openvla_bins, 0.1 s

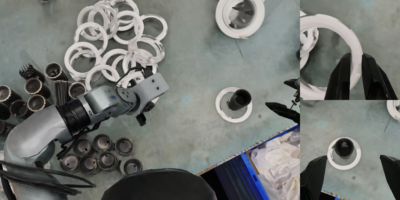R 297 -13 584, -49 -28 82, 71 -67 20, 66. L 0 9 685, 43 4 90, 49 83 -27, 12. Camera 738, 0 -27 -96

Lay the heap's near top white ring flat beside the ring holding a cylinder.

128 128 128 128 128 128 207 133 133 128 126 129 132 0
